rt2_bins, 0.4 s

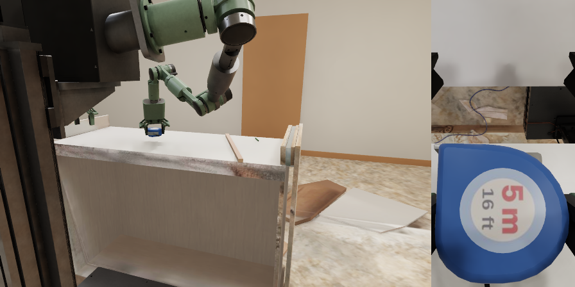R 516 118 49, 41 28 -87, 57 -82 1, 68. L 406 446 89, 0 -3 -100, 2 -100 3, 75. Camera -641 -582 335, 92 30 -25, 31 -95 0

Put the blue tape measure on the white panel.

0 138 164 106 128 128 145 46 128 128 128 128 128 128 0
